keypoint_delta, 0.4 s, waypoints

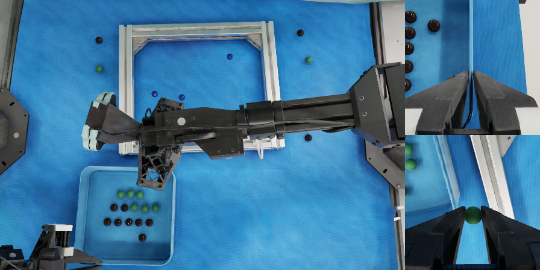R -65 673 117, -17 98 3, 22 1 98, 14. L -184 730 -96, 73 68 -1, -2 0 -100, 3. Camera 791, 3 98 21, 100 -3 0

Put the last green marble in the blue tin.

R479533440508501513501501486 L500500500500500504500500495
